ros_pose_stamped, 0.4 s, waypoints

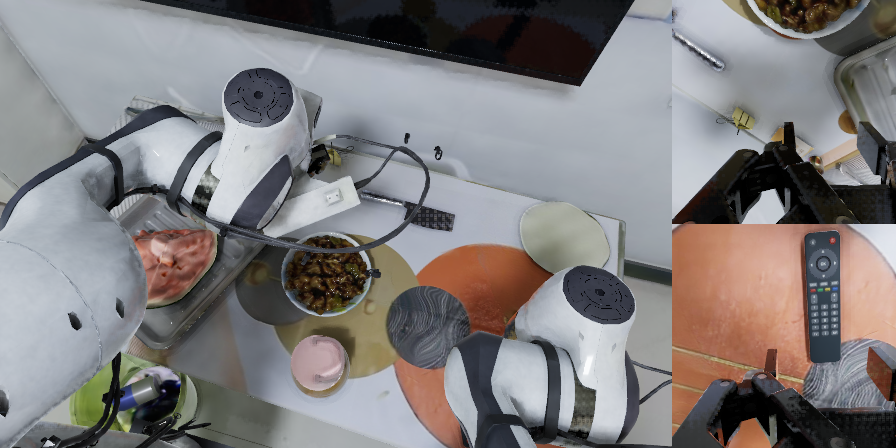R 286 -247 155, -4 -2 -100, -26 97 -1, 68. L 478 156 262, 29 8 -95, -60 79 -11, 50. Camera 78 -29 951, 45 12 -89, 25 -97 0
right_pose: {position: {x: 0.2865, y: -0.2474, z: 0.1546}, orientation: {x: 0.130, y: -0.991, z: 0.008, w: 0.019}}
right_gripper: {position: 0.0680}
left_pose: {position: {x: 0.4784, y: 0.1560, z: 0.2623}, orientation: {x: -0.324, y: 0.934, z: -0.008, w: 0.152}}
left_gripper: {position: 0.0500}

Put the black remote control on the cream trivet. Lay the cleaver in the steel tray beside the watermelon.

right_pose: {position: {x: 0.2733, y: -0.2311, z: 0.0917}, orientation: {x: 0.169, y: -0.981, z: 0.014, w: 0.090}}
right_gripper: {position: 0.0679}
left_pose: {position: {x: 0.5300, y: 0.1002, z: 0.2088}, orientation: {x: -0.444, y: 0.890, z: -0.005, w: 0.106}}
left_gripper: {position: 0.0499}
